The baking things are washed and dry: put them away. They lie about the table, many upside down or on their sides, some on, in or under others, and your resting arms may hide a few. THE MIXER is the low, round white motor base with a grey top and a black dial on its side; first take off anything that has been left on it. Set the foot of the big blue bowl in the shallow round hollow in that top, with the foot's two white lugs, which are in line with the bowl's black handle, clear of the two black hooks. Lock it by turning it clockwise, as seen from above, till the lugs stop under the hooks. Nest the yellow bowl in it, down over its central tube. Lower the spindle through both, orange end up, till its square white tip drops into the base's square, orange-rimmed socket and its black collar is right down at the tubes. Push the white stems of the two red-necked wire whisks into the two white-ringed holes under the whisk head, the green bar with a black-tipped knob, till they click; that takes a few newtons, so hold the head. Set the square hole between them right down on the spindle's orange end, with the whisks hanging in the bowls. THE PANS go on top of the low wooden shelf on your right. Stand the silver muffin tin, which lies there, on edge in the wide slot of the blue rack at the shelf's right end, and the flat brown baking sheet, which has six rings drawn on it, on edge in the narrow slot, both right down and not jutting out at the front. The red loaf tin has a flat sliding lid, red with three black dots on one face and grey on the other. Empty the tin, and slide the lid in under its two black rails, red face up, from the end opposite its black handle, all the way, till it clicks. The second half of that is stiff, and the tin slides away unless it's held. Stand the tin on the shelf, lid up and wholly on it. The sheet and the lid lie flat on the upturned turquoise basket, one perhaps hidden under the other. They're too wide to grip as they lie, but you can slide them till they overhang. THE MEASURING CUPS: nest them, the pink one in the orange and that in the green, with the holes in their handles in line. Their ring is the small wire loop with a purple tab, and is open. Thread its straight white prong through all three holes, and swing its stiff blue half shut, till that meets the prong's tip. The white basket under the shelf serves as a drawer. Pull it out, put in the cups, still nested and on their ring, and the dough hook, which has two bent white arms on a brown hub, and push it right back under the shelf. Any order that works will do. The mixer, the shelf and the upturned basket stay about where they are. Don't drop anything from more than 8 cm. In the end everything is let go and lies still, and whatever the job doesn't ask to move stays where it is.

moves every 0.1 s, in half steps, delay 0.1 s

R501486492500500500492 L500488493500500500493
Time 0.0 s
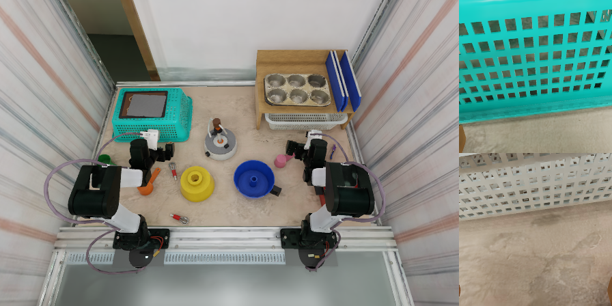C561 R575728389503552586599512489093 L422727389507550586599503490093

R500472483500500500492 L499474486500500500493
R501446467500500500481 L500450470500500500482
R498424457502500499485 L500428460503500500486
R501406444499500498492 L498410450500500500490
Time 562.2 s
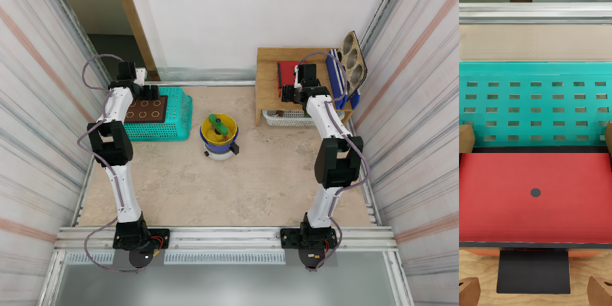C561 R564691425504572570600499495067 L404711442498578562600501502082

R498470467 L491506487
R498480467 L490508490
R498488470 L490508490
R498494474 L489508495
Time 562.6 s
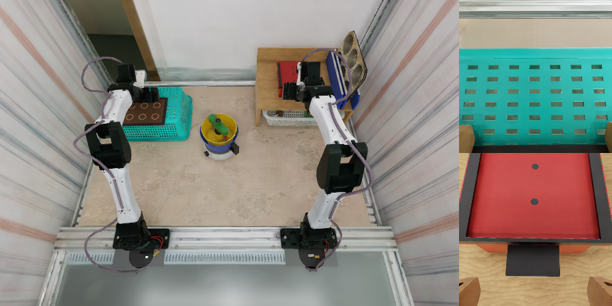C561 R564686423504570571600499495067 L404711440498578562600501502082

R497494475 L490508497
R497492475 L490508497
R497490475 L488508494
R497486475 L489508491
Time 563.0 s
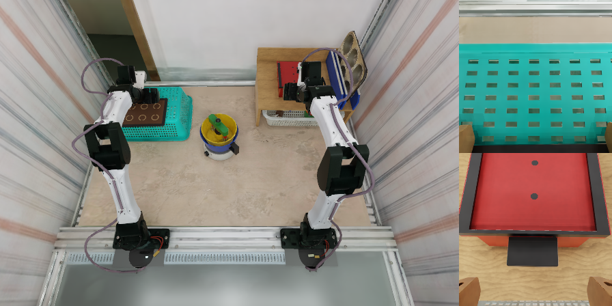C561 R564685421504571570600499495067 L404711439498578563600501502082

R496488478 L488508494
R496494481 L489508498
R497496485 L490508503
R498498487 L490508503
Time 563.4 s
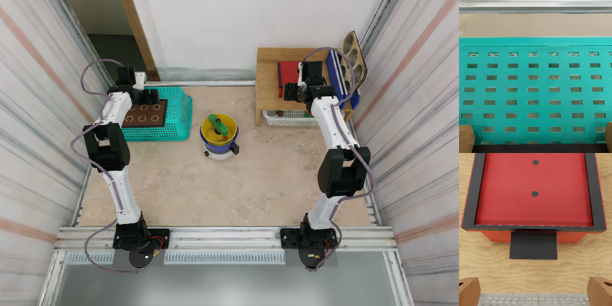C561 R564683419504571570600499496067 L404711437498578563600501502082

R499498488 L491508501
R499498488 L493508500
R497498490 L494508502
R498498494 L494508502
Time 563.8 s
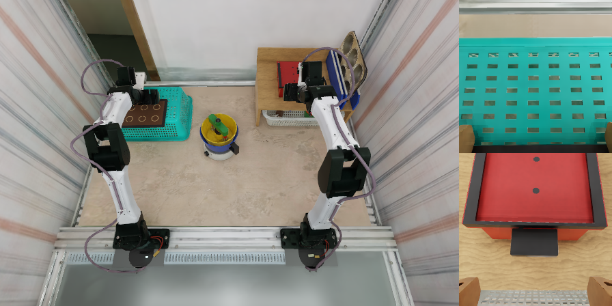C561 R564683418504572569600499496067 L404711438498578563600501502082

L494508502
L491508501
L491508501
L494508502
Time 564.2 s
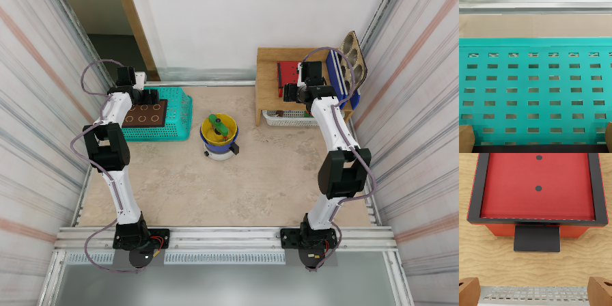C561 R564683418503572569600499496067 L404711438498578563600501502082

L494508502
R499478488 L492504503
R494452475 L494502505
R487428465504498499500 L495498506
R483402463510498497500 L496496508
R476408468518492491500 L494492509
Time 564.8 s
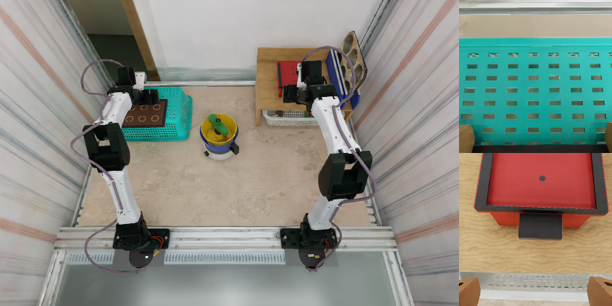C561 R562680414503574568600499497067 L404711438498578563600501502082

R473428473522486486500 L495490511
R473460483523482481500 L495480511
R474486494523480478500 L496470515
R474494509528480477500 L493444515
